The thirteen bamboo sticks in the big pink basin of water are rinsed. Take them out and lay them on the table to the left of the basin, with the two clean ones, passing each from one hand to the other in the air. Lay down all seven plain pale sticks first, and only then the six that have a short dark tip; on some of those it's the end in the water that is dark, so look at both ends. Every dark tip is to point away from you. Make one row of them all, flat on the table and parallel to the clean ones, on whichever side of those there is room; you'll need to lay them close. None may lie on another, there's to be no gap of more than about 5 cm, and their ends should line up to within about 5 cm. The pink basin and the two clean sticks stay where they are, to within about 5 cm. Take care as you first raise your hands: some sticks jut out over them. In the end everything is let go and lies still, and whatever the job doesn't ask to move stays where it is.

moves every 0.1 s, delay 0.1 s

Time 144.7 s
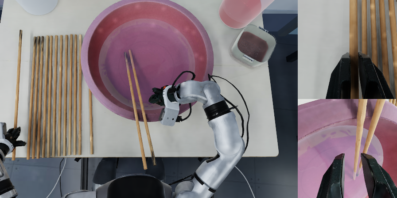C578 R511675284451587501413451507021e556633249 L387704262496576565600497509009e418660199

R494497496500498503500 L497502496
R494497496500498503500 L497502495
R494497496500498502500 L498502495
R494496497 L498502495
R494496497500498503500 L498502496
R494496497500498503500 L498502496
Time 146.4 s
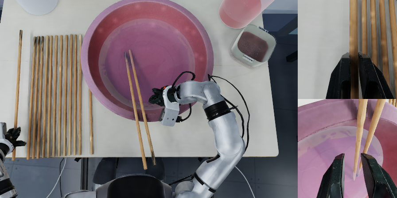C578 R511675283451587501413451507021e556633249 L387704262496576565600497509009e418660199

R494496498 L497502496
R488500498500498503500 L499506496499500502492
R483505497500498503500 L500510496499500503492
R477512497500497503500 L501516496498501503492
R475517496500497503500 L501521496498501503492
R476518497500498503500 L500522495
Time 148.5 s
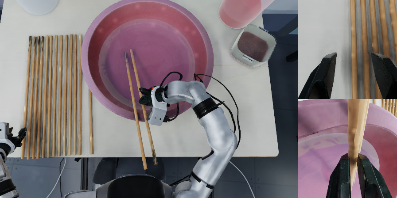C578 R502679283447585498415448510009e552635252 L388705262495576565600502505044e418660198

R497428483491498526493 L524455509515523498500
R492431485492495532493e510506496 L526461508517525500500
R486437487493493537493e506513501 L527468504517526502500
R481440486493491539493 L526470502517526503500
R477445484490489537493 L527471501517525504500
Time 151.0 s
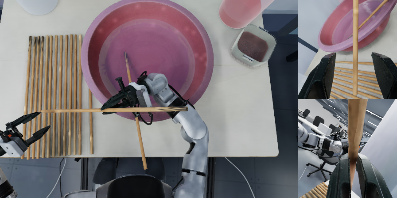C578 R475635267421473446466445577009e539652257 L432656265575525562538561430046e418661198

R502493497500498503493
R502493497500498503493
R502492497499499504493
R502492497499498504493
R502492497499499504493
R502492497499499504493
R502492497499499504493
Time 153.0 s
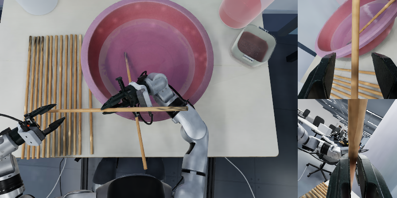C578 R475635267421472446466445577009e539652257 L441661273576521561539560431046e418663201

R502493497500499503493e500507499 L507502504500501501460
R502493496500499503493 L504502502500501501460
R501492496500498503493 L501501501500500501468
R501493496500498503493 L501500501500500501488
R501492496500498504493 L501500500500501502493
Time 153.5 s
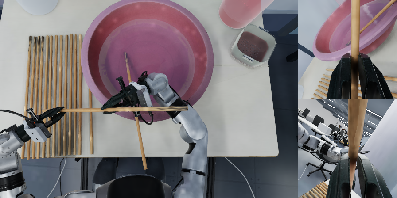C578 R476636267420473446466446577009e540654257 L443662274576521561539560430009e418663202

R501492496500498504493 L501500500500501502493
R501492496500498504493 L501501500500501502493
R501492496500498504529
R501492496500498504529
R501492496499498504522
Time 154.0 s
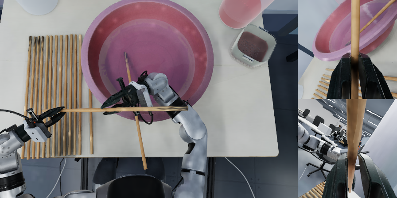C578 R476636268421473446466445577014e539654257 L443663274576522561539560430009e418663202

R502492496500498503505
R502492496500498503500
R502493497500499503500
R502492496500499504500
R509495501499500504500
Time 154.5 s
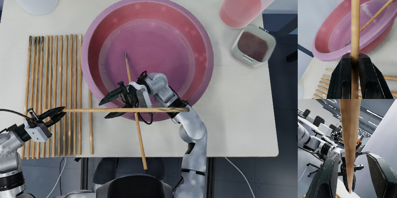C578 R475636267421473446466445577036e540654257 L444663274576523561538560430009e418663202

R517499506499501504500
R531510515500508502500 L495504502497498499493
R541518523501516501500 L490509503494496499493
R536526517512517494500 L481517506488493499493
R523529505522512487500 L475523507484490498493
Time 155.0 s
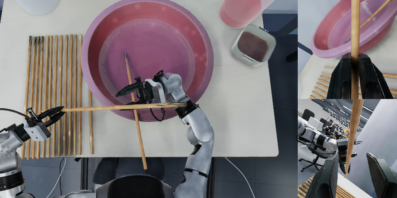C578 R484641274415473456475447581036e546656255 L442664275575524561539559429009e418662203

R511528498528507482500 L468529507479486497493
R507527498530504480500 L465530505477484496493
R505524499530501478500 L463530503476483496493
R505524501530500477500 L462529501477482496493
R507524503529499476500 L462526499478481496493
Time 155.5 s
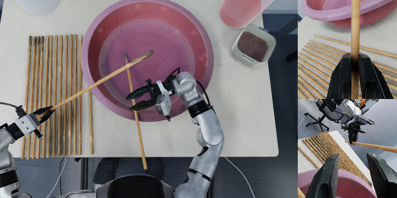C578 R492655276408518465464426557036e552652254 L428677277563543565556533424009e417659204

R508524505528498475500 L463524497479480496493
R509524508526497474500 L464522495480479496493
R509524511525496473500 L464521494481479497493
R509524514523496473500 L465520493482478498493
R509525514522496472500 L465520491483478499493
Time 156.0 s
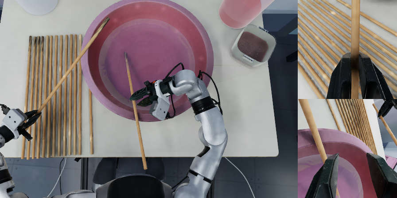C578 R496666281426564479432430524036e550644254 L412687275546560565577509437009e416655206

R509522514518497475500 L467519490484477499493
R507518513515497479500 L467519489484477499493
R503513509511497484500 L468519488485477500493
R503509508509497488500 L468519487485477501493
R500504504505498494500 L469519484485477502493
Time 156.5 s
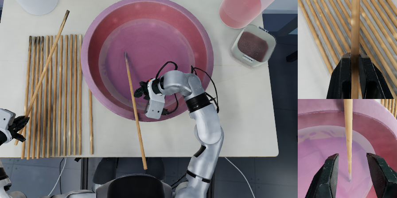C578 R501675287454589496411454507036e545640256 L399695271526575561593497464009e416653207

R497500500502498499500 L469519483485477502493
R496496498e498493499 L471518482486478503493
R495496498e498492499 L472517482487479504493
R495496497 L475515482488482505493
R495497497499499503500 L478512484490485505493
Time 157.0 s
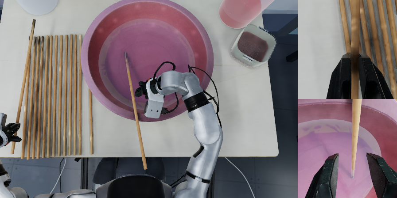C578 R502676289459591499409459505036e544638256 L388702265506585551600496494009e416652210

R494496497499498503500 L483510486491488504493
R494495497500498503500 L486509487493490504493
R494495497500498503500 L491507491495494502493
R494495496 L495504494497497501493
R495495497 L497503496
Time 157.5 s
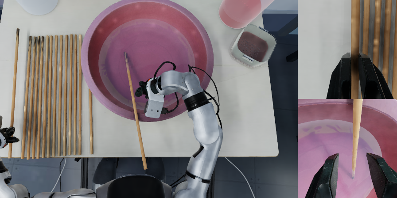C578 R502676289459591499409459505036e544638256 L382704261496590544600500508009e416653212

R495495497 L498502495
R495495497 L498502496
R495496497 L498502496
R495496497 L498501498
R495495497 L499501498
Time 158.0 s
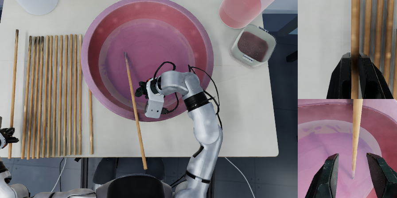C578 R501676289459591499409459505036e544638256 L382705261496590544600501509009e416653212

R495496498 L498501498
R495496498 L498502497
R495496498 L498502497
R495496497 L498502497
R495496497 L499502497
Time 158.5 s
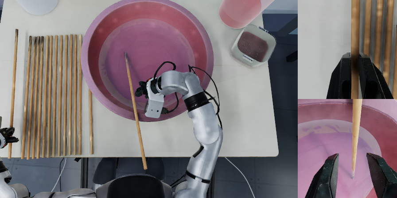C578 R501676289459591499409459505036e544638256 L382705261496590544600500509009e416653212

R495496497 L499502497
R495496497 L499501497
R495496497 L499501498
R495496497 L498501498
R495496497 L498501498
R495496497 L499501498
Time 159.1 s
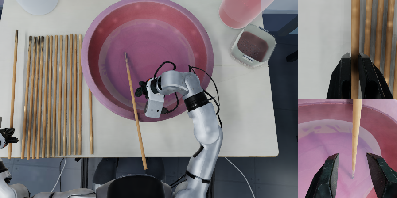C578 R501676289459591499409459505036e544638256 L382705261496590544600500509009e416653212

R495496497 L499502497
R495496497 L499502497
R495496497 L499501497
R496496498 L498501498
R497498499 L498501498
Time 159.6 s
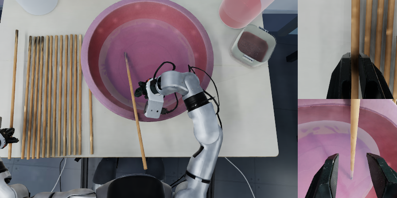C578 R501676288458591498409458505036e544638256 L382705261496590543600501509009e416653212

R498498499 L498501498
R498498499 L498502496
R498498499 L498502497
R499498500 L499502497
L499501498
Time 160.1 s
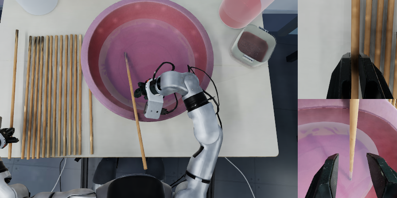C578 R500675288458591498409458504036e544638256 L382705261496590543600500509009e416653212

L499501498
R499498501 L498501498
R499498501 L498501498
L499501498
L499501498
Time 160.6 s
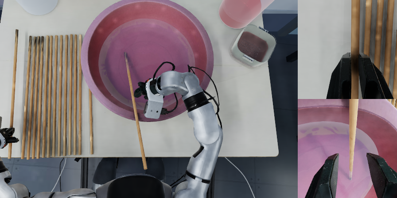C578 R500675288457590498410457504036e544638256 L382705261496590543600500509009e416653212

L499501498
L499501498
L499501498
L499501498
L498501498
R496506500 L500505496499500501493
R492511499 L502509494499501502493
R488521499 L503515494
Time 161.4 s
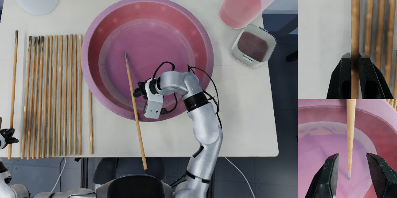C578 R499675288456590498410456504036e543638256 L382706260495590542600501509009e416653212

R487529498 L504517498500502501493
R488530499500499499500 L502517499
R489528499 L500517497
R493521499 L498514497
R496516499 L497510497
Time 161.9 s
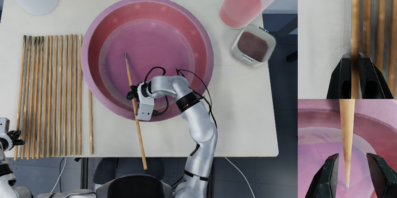C578 R494685288456590498410456503036e541641257 L384713259496590543600501507009e417656210

R499510499500500498465 L497505498499500502514
R500507499500500498465 L498503497499500502512
R501505499500499499478 L498502498499500501509
R501504499500499499493 L499502498
R501504498499499499493 L499502498
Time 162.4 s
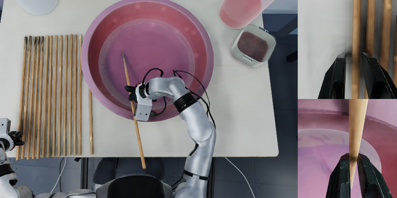C578 R493687288456590499410456503009e541642257 L384714259495590543600502507019e417658210

R501504499499500499493 L498503495
R500500499497502502493 L499495496
R498496500495504506493 L499487496
R498486501492507511493 L500470500499500499527
R499478502490508515493 L502458505501501497527
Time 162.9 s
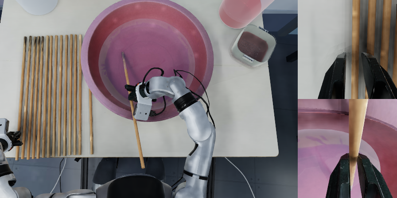C578 R492686288453588498412453507009e541642257 L383711258494591542600503507025e417656210

R504461500495506513493 L517456517504505490516
R509448498501503510493 L532461526506508483500
R499454517511510502493 L544467531507511479500
R481468535517517498493 L545473528505512480500
R473482547521525493493 L544472523505513483500
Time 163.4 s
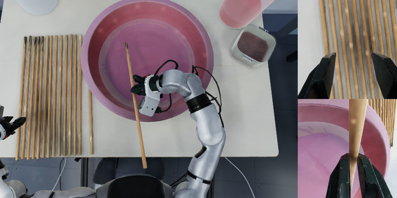C578 R493668292442581506420442515009e544637255 L395691272518583553598483493046e417648215

R474488545521526490493 L543468521505514484500
R477496541520527490493e472494502 L544464516505515486500
R478501538520527491493e467501503 L547462515506515486500
R479502534520527493493 L551465507505516488500
R480501531521527495493 L556463505506518488500
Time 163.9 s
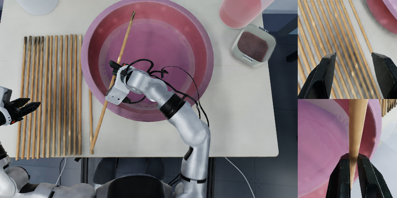C578 R479665307461579547420446527009e531632255 L416674283548568555588464468046e418646222

R484497526520527498493 L555468498506519491500
R489493523520527501493 L552472494505519493500
R495487517516522503493 L541484491502516496500
R498486513513516503493 L531489491501513497500
R504487511509510502493 L517496494501508498500e500495497
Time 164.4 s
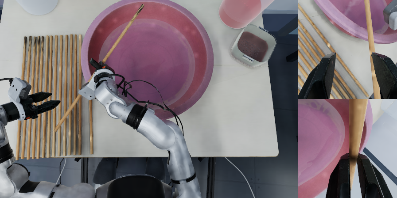C578 R469664312481566573431438538009e515635253 L436663283567559545573459445046e419644224

R504492508506505500493 L509497497501504499500e500495497
R506494506504503499493 L503499500
R504496505504501498493 L503500501
R504496504504501498493
R503497504504500498493
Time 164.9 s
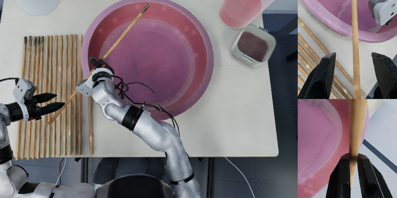C578 R469663314484563576435435540009e513635252 L439662281570558542569459441046e419643223

R503497504503500498493
R504496505503500498493
R504496505503501498493
R504497505503501498493
R505496505503501498493
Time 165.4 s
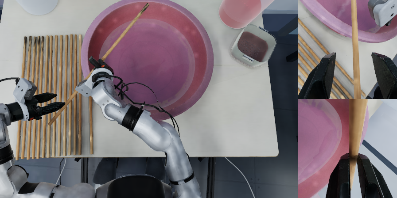C578 R469663314484563576435435540009e513635252 L439662282570558542569459441046e419643223

R504497504503501498493
R504497504503500498493
R504497504503501498493
R504497504503500498493
R504497504503501498493
R504497504503501498493
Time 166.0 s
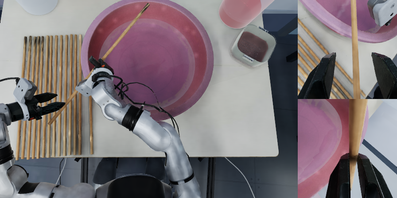C578 R469663314484563576435435540009e512635252 L440662282570558542569459441046e419643223

R504497504503501498493
R504497504503501498493
R504497504503501498493
R504497504503500498493
R504497504503500498493
R504497504503500498493
R504497504503501498493
R504497505503501498493
R503497504503501499493
R503497503
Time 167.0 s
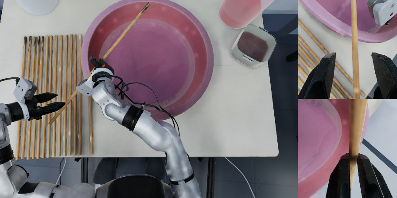C578 R469663314485563576435435540009e513635252 L440662282570558542569459441046e419643223

R502498503
R502498503
R503498503
R502498503
R502498503
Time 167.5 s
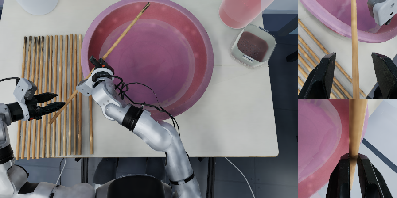C578 R469662314485562577435435540009e513635252 L440662282570558542569459441046e419643223

R503498503
R502498503
R502498503
R502498503
R502498503
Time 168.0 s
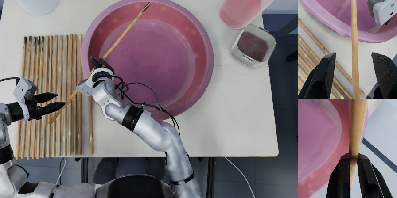C578 R469662314485562577435435540009e513635252 L440662282570558542569459441046e419643223

R502498503
R502498503 L504503501499500500500
R502498503 L509506502
R502498503 L515510505498500500500
R502498502 L518512506
R502498502 L518513507
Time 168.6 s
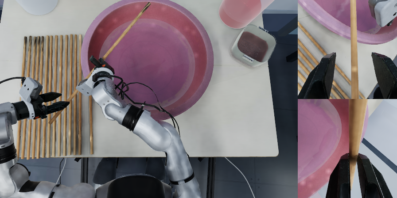C578 R469662314485562577435435540009e513635252 L443664283570558541569458441046e419645224

R502499502 L516511507499500501500
R502499502 L511509506
R502499502 L507507504
R502499502 L503504501500500501460
R502499502 L501502500500500500460
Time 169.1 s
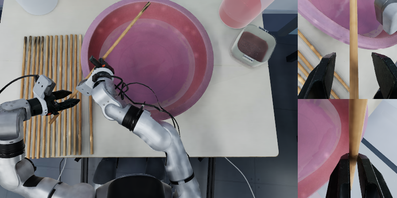C578 R469662314485562577435435539009e513635252 L449668286570559540569457442039e420649227

R502499502 L500500500500500500468
R502499502 L500500500500500500488
R502499502 L500500500500500500492
R502499502 L500500500500500500492
R502499502 L500500500500500500492
R502499502501500499529
R502499502501500499529
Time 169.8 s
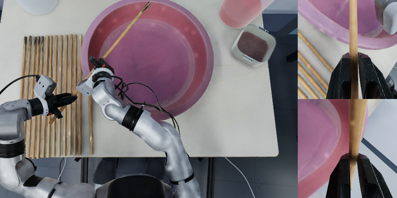C578 R469662314485562577435435539012e513635252 L449669286570559540569458442009e420649227

R502499502501500499522
R502499501500500500505
R501500501
hold
hold
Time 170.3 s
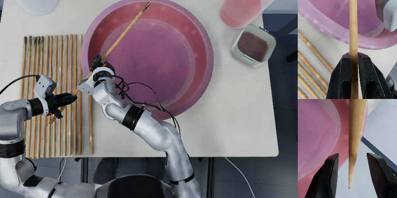C578 R470662315485561578434435538036e513635252 L449669286570559540569458442009e420649227

R500498497
R501496494
R503490486 L492503500501498501492
R505486480 L484505499501496502492
R511483474 L467509498502491504492
R516484469 L455510499504488505492
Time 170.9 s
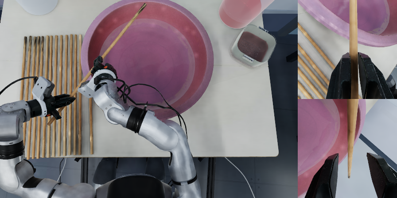C578 R472657311486560579434435538036e518631252 L446671285568561542572458444009e419649225

R527485469 L443514497505485507492
R533486469 L438514497507484509492
R537489473 L435516494507483511492
R537491475 L435517493507483512492
R530495480499498500530 L437519490506483513492
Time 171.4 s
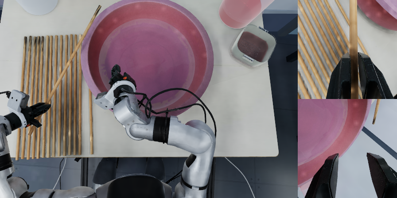C578 R488649301487560579435434539036e534622251 L421682280549566556587468462009e417650215

R522496483499498500530 L439521488505483514492
R508500489499498499519 L442524484502483514492
R502500494 L443525482501483515492
R498501496 L445526478500482516492
R498501497 L445528475499482516492
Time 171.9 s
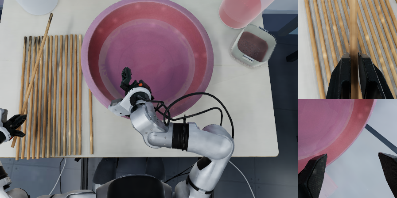C578 R496648297487560579434435539066e543620248 L396694272520572567598486486009e416654208

R498501498 L451523475498484515492
R498500498 L456520477498486514492
R498500498 L466516480497489511492
R498501498 L474513484498491509492
R498501498 L484507489498495506492
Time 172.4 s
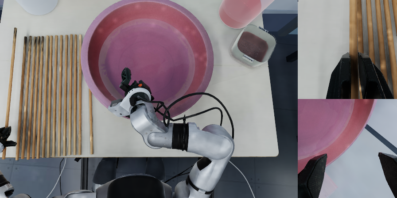C578 R495648297486560579434435538066e543620248 L379703263494574567600502506009e417659204

R498501498 L492504493498498503492
R498501498 L495501496
R498501498 L497501496
R498501498 L498501497
L498500497
